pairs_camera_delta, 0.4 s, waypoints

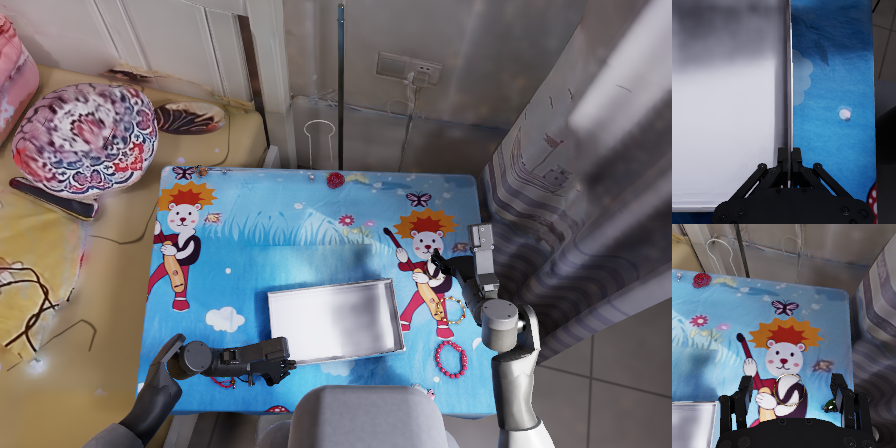R 254 58 1161, -10 -46 88, 99 -12 4, 72. L -98 318 1222, 72 20 66, 13 90 -42, 3. Camera 1281, 2 -42 -91

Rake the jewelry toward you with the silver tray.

L: position x=-3 y=-84 z=-41 rotation rx=+16.8 ry=-5.9 rz=+2.2 grip=-3
